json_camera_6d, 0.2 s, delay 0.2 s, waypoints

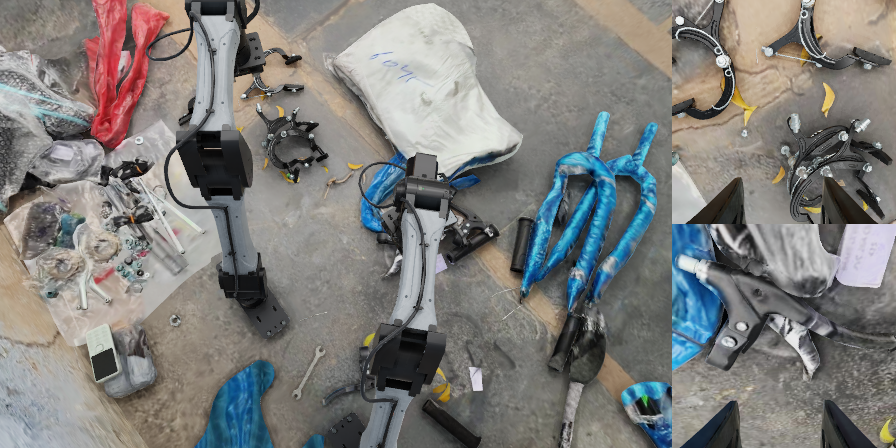R 138 38 987, -1 33 94, 50 82 -28, 40. L -193 -310 987, -5 13 99, 96 -26 8, 39. Camera 1068, 0 -27 -96
{"right": {"position": [0.138, 0.038, 0.987], "rotation": [0.865, -0.471, 0.176, 0.502, 0.818, -0.281], "gripper": 0.040}, "left": {"position": [-0.193, -0.310, 0.987], "rotation": [-0.270, -0.957, 0.109, 0.962, -0.263, 0.078], "gripper": 0.039}}

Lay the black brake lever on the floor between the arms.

{"right": {"position": [0.146, 0.039, 0.973], "rotation": [0.693, -0.690, 0.209, 0.721, 0.665, -0.194], "gripper": 0.040}, "left": {"position": [-0.193, -0.311, 0.988], "rotation": [-0.276, -0.955, 0.109, 0.960, -0.269, 0.075], "gripper": 0.040}}
